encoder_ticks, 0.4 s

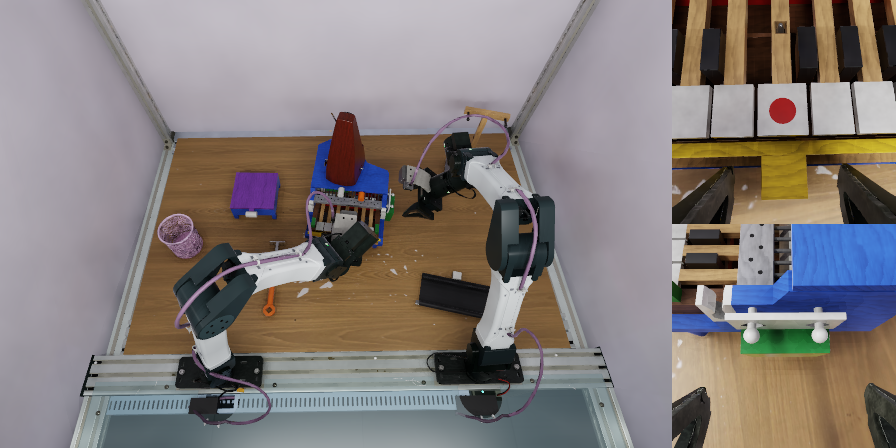R joints 4 117 91 -53 -40 -75, 415 -169 108, 9 65 -75, 99 -13 1, 81. L joints -55 104 63 -19 -28 -39, 306 6 73, 64 -10 -76, -14 -99 0, 54. Camera -146 26 968, 50 0 -87, -1 -100 -1
2091,3379,3080,1441,1588,1193,81,1423,3228,2768,1829,1728,1604,54

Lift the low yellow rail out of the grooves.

2091,3387,3083,1437,1582,1192,82,1423,3228,2768,1831,1729,1605,54
